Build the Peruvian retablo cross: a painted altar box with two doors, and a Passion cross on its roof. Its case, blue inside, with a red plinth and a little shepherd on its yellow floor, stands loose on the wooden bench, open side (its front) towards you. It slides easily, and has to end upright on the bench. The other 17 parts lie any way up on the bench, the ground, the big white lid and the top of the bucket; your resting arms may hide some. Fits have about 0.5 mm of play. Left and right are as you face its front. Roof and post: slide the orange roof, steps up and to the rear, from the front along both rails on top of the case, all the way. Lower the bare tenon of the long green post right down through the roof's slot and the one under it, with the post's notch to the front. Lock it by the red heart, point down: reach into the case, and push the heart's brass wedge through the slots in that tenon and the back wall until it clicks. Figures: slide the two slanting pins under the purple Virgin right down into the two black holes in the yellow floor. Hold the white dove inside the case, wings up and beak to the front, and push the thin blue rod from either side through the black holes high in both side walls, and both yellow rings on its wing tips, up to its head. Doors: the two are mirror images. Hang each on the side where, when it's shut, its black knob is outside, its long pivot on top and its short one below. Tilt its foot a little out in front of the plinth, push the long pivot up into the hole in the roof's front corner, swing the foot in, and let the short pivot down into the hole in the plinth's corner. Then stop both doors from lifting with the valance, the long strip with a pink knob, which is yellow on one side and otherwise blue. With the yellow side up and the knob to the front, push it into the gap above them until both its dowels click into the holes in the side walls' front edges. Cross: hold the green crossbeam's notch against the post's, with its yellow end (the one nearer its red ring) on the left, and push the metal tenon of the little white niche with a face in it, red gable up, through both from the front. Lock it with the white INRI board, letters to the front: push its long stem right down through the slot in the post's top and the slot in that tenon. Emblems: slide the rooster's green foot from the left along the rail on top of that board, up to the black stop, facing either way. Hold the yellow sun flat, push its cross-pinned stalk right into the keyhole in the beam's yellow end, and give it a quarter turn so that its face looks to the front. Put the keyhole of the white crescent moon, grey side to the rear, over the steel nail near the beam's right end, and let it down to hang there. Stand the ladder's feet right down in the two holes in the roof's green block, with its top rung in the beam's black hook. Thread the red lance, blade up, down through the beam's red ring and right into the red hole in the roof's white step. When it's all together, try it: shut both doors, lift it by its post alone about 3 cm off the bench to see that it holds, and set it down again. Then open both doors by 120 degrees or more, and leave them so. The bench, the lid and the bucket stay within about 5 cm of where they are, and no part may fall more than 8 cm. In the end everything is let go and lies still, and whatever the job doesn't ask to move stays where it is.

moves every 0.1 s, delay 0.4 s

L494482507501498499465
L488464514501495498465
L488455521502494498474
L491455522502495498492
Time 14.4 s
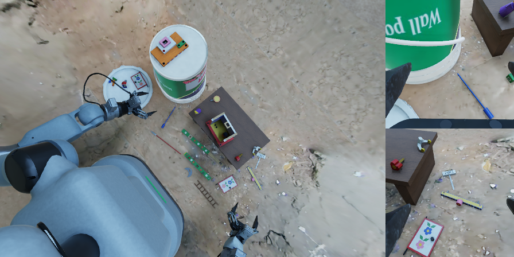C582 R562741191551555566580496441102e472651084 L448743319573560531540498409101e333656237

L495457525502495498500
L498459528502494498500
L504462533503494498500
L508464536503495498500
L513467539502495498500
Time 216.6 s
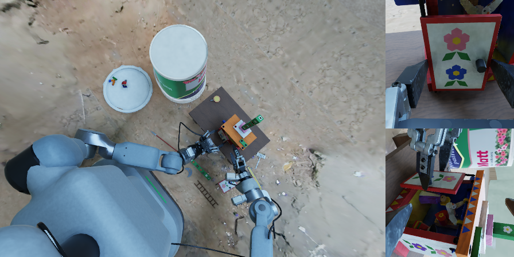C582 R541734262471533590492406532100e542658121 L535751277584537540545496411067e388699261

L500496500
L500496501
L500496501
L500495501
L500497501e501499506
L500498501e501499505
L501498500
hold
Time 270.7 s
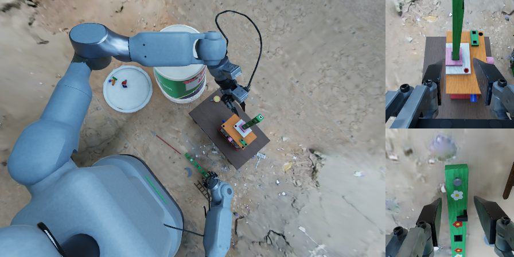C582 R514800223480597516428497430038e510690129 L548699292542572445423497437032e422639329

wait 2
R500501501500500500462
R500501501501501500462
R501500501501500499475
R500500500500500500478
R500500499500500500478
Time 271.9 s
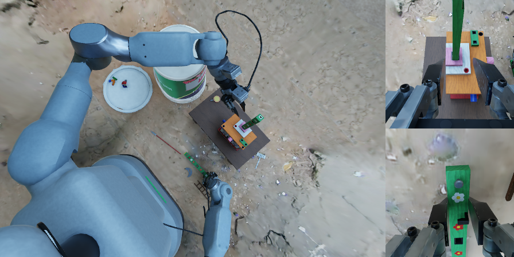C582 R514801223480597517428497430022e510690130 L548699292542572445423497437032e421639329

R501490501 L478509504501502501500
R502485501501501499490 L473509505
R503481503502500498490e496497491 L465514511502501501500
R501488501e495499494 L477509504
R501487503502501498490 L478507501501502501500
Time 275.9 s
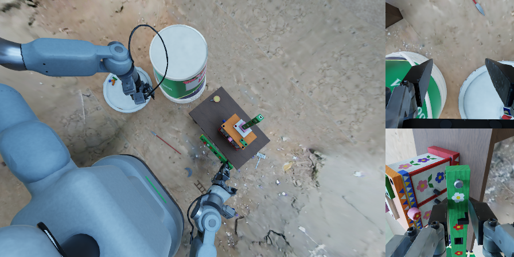C582 R537739243534569564450571451022e493679105 L443733316509598482403504474059e355616313

R505485505504500496490e493501499 L483514510502502502500
R507480506505500494490 L480518515504503501500
R508476508507500493490 L475523517504503502500
R505485505504500496490 L482515509502502502500
R505487504504500496490 L484515511502502502500
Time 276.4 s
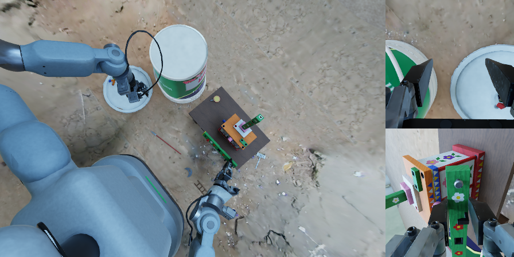C582 R540731246540559570457580458022e491679104 L434741323506599488402503480059e355615312

R507480507506500494490 L481520514503503502500
R508479507506500494490 L475524517504503502500
R505487504504500496490 L484515509502502501500
R506485504504500496490 L484515509502501502500
R507481506505500494490 L483520515503503502500
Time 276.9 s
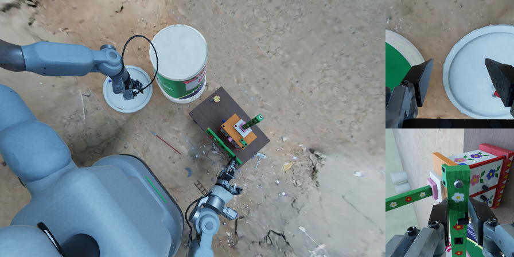C582 R544722249545549575465587465022e490679104 L426749330503600494401503485059e355615312

R509478507506501493490 L476524517503503502500
R506486505504501496490 L484516511502502501500
R506487505504500496490 L483516511502502502500
R508481507506500494490 L484520515503503502500
R509478508506500493490e495506506 L477523517504503502500
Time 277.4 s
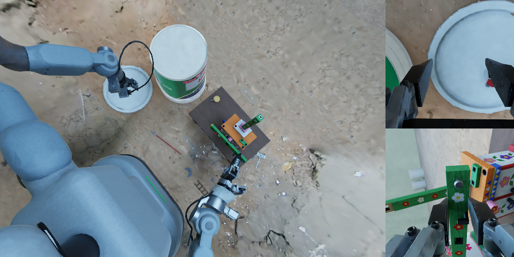C582 R548712253550535579475593474022e489679104 L415760339501600501401501490059e356617314

R506486505504500496490 L484516510503502501500
R507486504504501496490 L483516510502501502500
R509481506505500494490 L483520515503502502500
R509479507506500494490 L478522517503503502500e503515501
R507486504504500496490 L483516512502502502500e500512499
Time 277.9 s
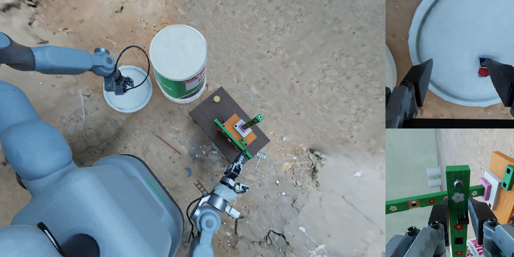C582 R550704256553525581483597482022e488681106 L407767346499600506400500494059e358620315

R506489504503500496490 L488513510502501501500
R506488504503501496490 L492513509502501500500
R505489504503501497490 L490512509502501501500
R504491503503500497490 L491510508
R503493502502500498490 L493508505501501501500
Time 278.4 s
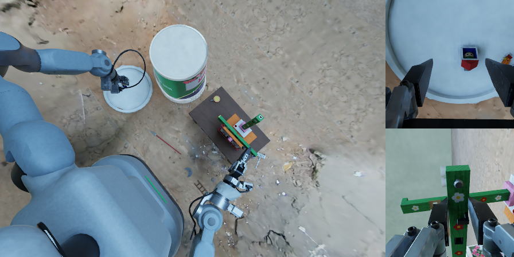C582 R554696259554513583492599490022e488683108 L398776353497599511400497498059e360624316

R503495502501500498490 L495507503
R503494502 L496507501
R502494501502500499490 L496506502501501500500
R501494501 L496506502
R502496501501500499490 L497506501
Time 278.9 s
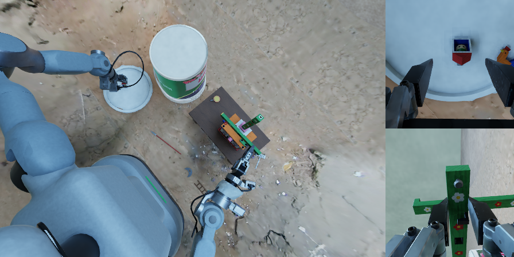C582 R556692260555507583496600494022e489684110 L394780357496599513400496499059e361627316

R502496501 L498505501
R502497501 L499503500
R501498500 L500502498
L501502497
L501502497
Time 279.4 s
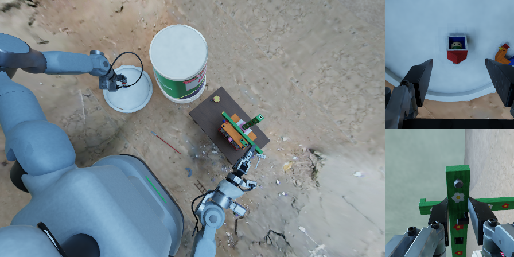C582 R556690261555505583498600496022e489684110 L393782359497599515400497499059e361629316

L502502498
L502502498
L501502498
hold
hold
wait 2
